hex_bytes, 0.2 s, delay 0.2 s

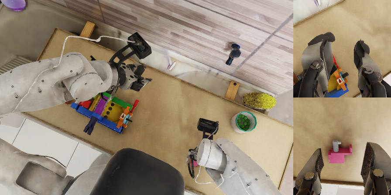R 199 1007 -6, 0 100 1, 97 0 -25, 55. L -8 785 231, 62 76 22, 58 -25 -77, 25. Camera 1060, 0 98 21, 100 0 0

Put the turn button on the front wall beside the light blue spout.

7FC7F58408097F98018AF800800800800800800C66
